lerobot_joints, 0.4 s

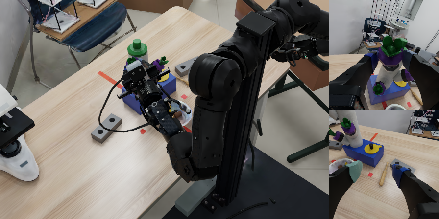R joints -58 42 10 115 31 7 25, 210 -196 210, 89 35 -30, 36 -93 -1, 49. L joints 10 -29 15 110 -40 -4 -7, 323 98 280, 90 -43 6, -42 -85 31, 37. Camera -372 735 1126, 45 -50 -74, -74 -67 0
{"right_j1.pos": -58.2, "right_j2.pos": 42.2, "right_j3.pos": 10.5, "right_j4.pos": 114.9, "right_j5.pos": 30.7, "right_j6.pos": 7.0, "right_j7.pos": 24.5, "right_grip.pos": 49, "left_j1.pos": 10.4, "left_j2.pos": -29.2, "left_j3.pos": 15.2, "left_j4.pos": 110.2, "left_j5.pos": -40.2, "left_j6.pos": -3.9, "left_j7.pos": -7.1, "left_grip.pos": 37}

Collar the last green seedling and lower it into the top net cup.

{"right_j1.pos": -58.2, "right_j2.pos": 42.2, "right_j3.pos": 10.5, "right_j4.pos": 114.9, "right_j5.pos": 30.7, "right_j6.pos": 7.0, "right_j7.pos": 24.5, "right_grip.pos": 50, "left_j1.pos": 8.4, "left_j2.pos": -26.9, "left_j3.pos": 17.2, "left_j4.pos": 106.7, "left_j5.pos": -38.2, "left_j6.pos": -4.4, "left_j7.pos": -9.1, "left_grip.pos": 0}
